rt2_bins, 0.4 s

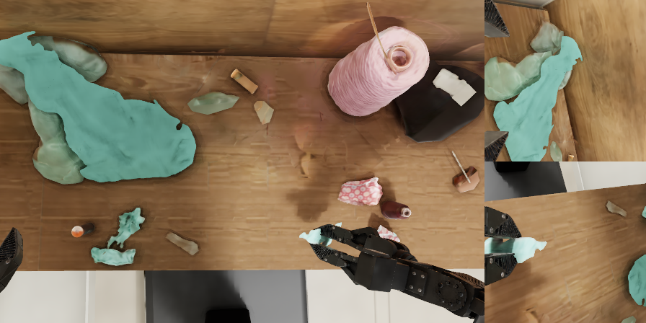R 207 -179 65, 15 54 -83, 96 -28 -1, 19. L 270 341 208, 79 -20 -58, -26 -96 -4, 108. Camera 306 -3 708, 7 -4 -100, -1 -100 4

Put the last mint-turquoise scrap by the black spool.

0 134 168 141 134 131 121 255 128 128 128 128 128 128 0
